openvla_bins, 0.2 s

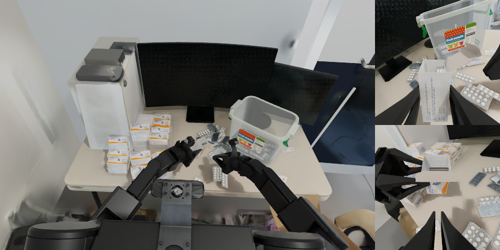R 122 141 996, -73 -14 67, 68 -21 70, 7. L 40 99 1023, 71 -26 66, 61 69 -39, 39. Camera 945, 1 -73 -69

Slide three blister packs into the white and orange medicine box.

128 128 128 128 128 128 16 128 132 131 125 130 126 94
